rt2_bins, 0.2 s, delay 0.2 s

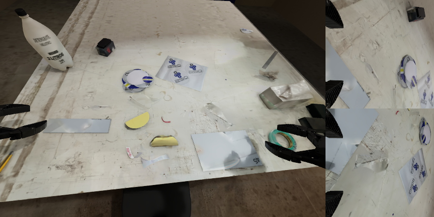R 267 -429 115, 61 42 -67, 59 -81 4, 93. L 374 436 115, 63 -42 -65, -60 -80 -6, 92. Camera 161 15 520, 50 -8 -86, -6 -100 6

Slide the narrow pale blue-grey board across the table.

0 129 135 124 126 134 145 31 128 125 123 133 132 112 31
